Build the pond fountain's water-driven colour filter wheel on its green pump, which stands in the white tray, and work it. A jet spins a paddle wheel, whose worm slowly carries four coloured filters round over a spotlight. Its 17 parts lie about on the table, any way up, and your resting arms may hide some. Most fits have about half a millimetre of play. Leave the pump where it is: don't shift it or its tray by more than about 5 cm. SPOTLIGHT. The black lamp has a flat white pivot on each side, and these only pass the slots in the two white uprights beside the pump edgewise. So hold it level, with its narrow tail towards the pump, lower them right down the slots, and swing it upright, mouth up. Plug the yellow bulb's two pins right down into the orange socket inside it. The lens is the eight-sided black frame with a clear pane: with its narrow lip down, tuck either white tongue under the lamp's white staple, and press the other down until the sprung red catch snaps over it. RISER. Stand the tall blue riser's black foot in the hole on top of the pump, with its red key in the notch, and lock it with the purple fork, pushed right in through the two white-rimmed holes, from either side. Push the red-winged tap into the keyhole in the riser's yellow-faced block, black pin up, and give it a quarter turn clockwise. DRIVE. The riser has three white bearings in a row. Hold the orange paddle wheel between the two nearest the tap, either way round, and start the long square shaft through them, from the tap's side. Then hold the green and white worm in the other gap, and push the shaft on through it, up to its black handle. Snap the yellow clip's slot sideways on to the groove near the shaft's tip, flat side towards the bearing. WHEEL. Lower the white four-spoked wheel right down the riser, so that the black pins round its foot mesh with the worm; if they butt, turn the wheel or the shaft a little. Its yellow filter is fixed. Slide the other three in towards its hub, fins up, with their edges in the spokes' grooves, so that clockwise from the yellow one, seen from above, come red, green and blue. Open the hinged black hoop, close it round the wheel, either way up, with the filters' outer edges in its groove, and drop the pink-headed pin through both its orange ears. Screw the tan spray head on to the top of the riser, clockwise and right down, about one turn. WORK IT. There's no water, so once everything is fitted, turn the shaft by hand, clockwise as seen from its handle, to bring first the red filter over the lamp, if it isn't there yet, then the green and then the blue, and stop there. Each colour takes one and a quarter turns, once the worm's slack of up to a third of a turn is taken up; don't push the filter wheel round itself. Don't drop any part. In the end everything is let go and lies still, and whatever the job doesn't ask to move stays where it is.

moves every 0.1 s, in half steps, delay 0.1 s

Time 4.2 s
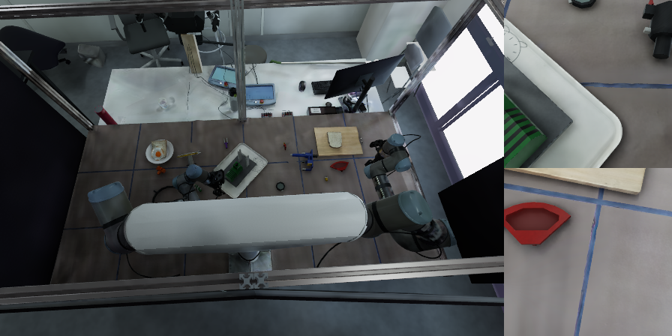C564 R698868426502600495597500523087 L470891396552585501503499400088

L663582413502528464500
L654574405500526464500
L642564398500524464500
L639558392500524464500
L627550391500522466500
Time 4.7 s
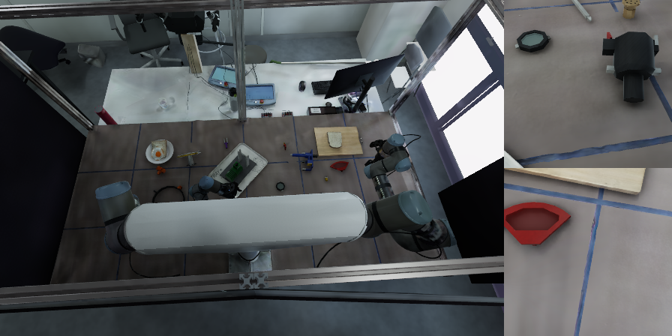C564 R698868426502600495597500523087 L493901383566575493490500401088

L606538402498518470500
L577528424499512478500
L549518449499508486500
L528510472498504492500
L513506485
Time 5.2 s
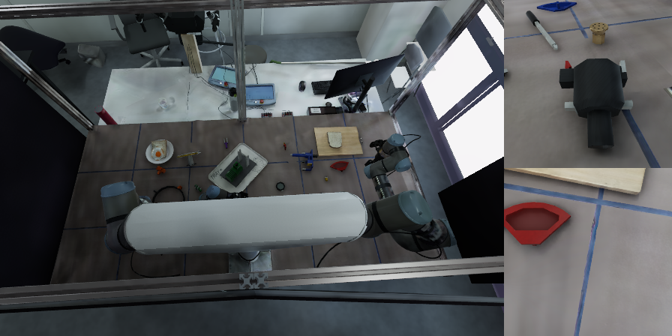C564 R698868426502600495597500523087 L506906370575565488483501402088

L506504492
L502502496
hold
hold
hold
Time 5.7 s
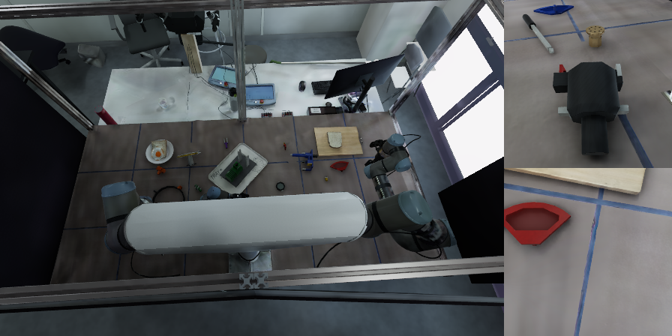C564 R698868426502600495597500523087 L506906370575565487482501402088

hold
L504496500500500500461
L510492501500500500461
L516488501498500500461
L520484501
L522482501498500500469
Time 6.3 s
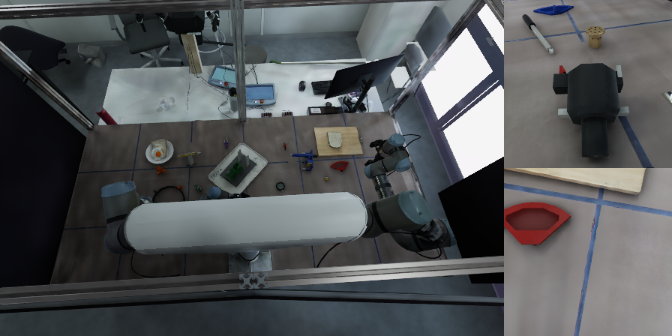C564 R698868426502600495597500523087 L508905370575565487482501402059

L522482501498500500483
L520488501
L518494501
L514500501
L512504501
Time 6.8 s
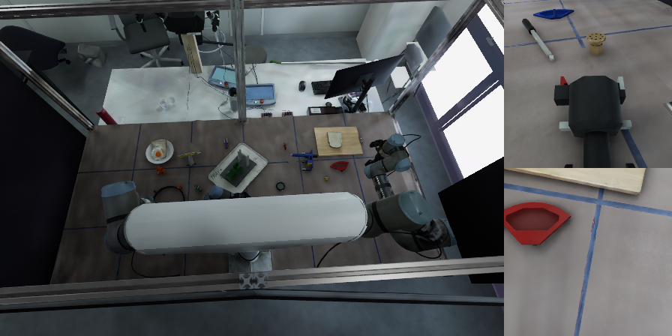C564 R698868426502600495597500523087 L511904370575564486482500402049

L510506499
L508506500
L508506500
L508506500
L508506500
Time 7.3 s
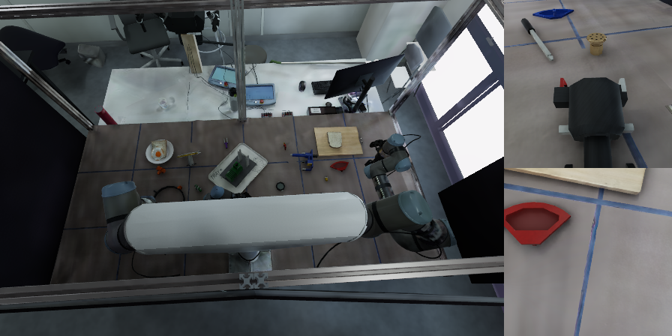C564 R698868426502600495597500523087 L512905369575565486482500402049

L506506500
L506504500
L504504500
L506504500
L506504500
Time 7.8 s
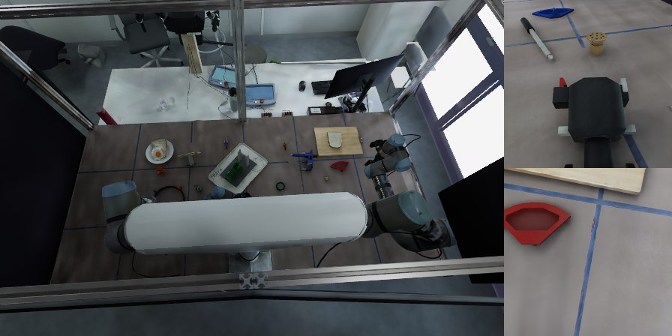C564 R698868426502600495597500523087 L513906369575565486482500402049

L506504500
L506504500
L506504500
L506504500
L504504500
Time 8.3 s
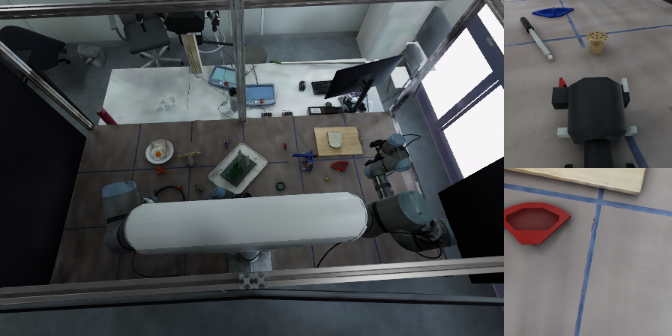C564 R698868426502600495597500523087 L514906369575565486482500402049

hold
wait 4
L504500500
L506502498
L508504498
L508506498
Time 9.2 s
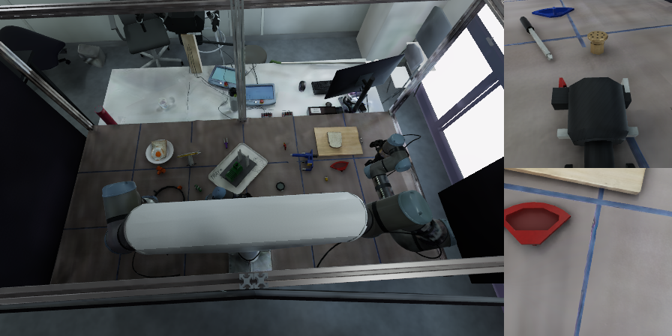C564 R698868426502600495597500523087 L514907369575565486482500402049

L508506498
L508506498500500500485
L508504498500500500485
L506504498500500500485
L506504498
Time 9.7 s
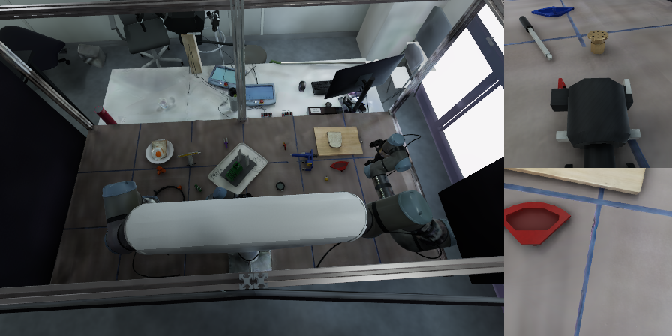C564 R698868426502600495597500523087 L516908369575565487482500402038

L506504498500500500493
L506504498
L506504498
L506504498
L506506498
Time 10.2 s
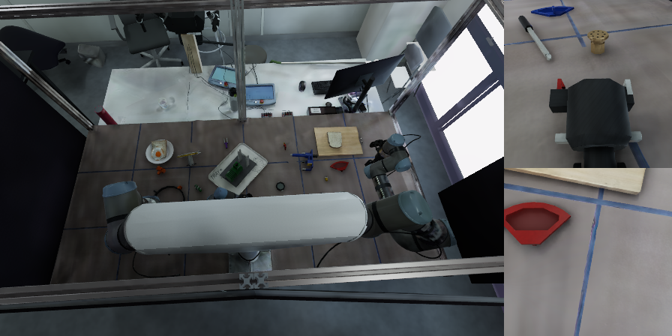C564 R698868426502600495597500523087 L517908369575565487482500402034

L506506498
L506506498
L504504498
L504502498
hold
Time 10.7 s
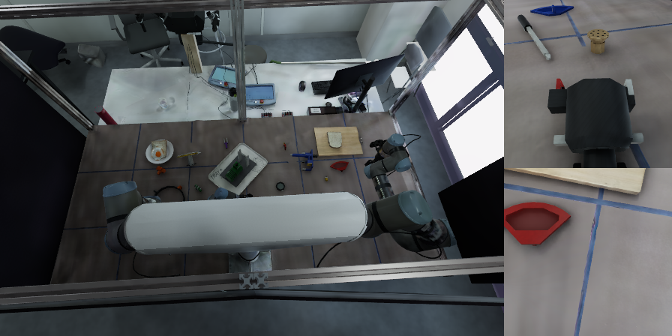C564 R698868426502600495597500523087 L518909368575565487482500402034

hold
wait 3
L500500500500500500466
L500500502500500500466
L500500502500500500466
L500500502
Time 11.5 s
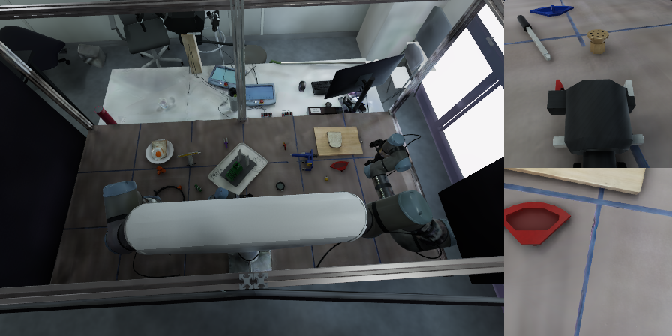C564 R698868426502600495597500523087 L518909368575565487482500402029

L498500500500500500472
L498500500500500500472
L498500500500500500472
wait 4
L500482500
L500464502
L500428502
L500398502
L500412502
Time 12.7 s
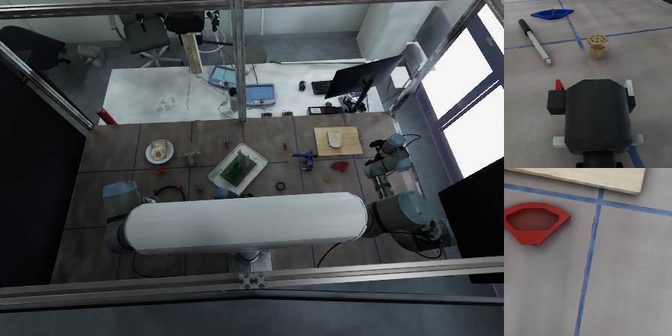C564 R698868426502600495597500523087 L518902368575565486482500402029

L500434500
L500460500
L500480500
L500490500
hold
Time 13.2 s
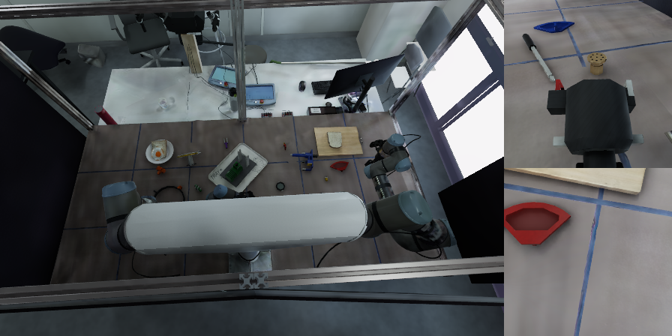C564 R698868426502600495597500523087 L518895368575565486482500402029

hold
hold
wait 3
L502502508500496502490
L506498528500486502490
L512494563500470504490
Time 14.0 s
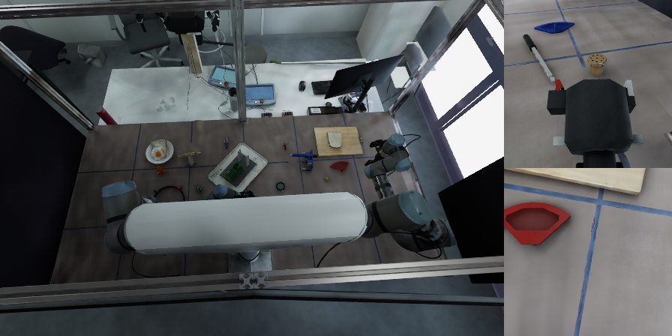C564 R698868426502600495597500523087 L517895369575565488484500401029

L520484601500450506490
L524470640500430506490
L520456673500412504490
L510442701500398500490
L497424720502388494490
